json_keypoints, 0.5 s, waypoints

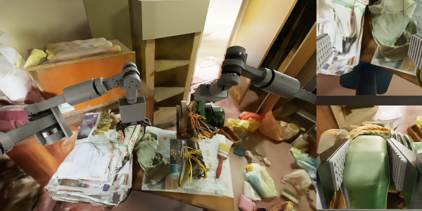R 609 -223 355, 68 -8 -73, -11 -99 1, 37. L 501 81 241, 4 3 -100, 22 -97 -2, 78. Base. Camera 57 -2 783, 77 -3 -64, -2 -100 3
{"right": {"points": [528.2, -213.2, 442.6, 612.3, -194.9, 354.3, 606.2, -251.5, 355.1]}, "left": {"points": [496.5, 77.6, 360.9, 512.3, 33.3, 240.1, 490.5, 128.6, 241.9]}, "base": [0.0, 0.0, 0.000]}

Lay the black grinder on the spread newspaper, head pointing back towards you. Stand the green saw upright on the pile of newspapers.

{"right": {"points": [528.4, -212.8, 442.5, 610.6, -212.8, 354.5, 608.4, -232.7, 354.8]}, "left": {"points": [496.4, 77.7, 360.9, 512.6, 32.1, 240.2, 490.1, 130.1, 242.0]}, "base": [-1.0, 10.9, 0.048]}
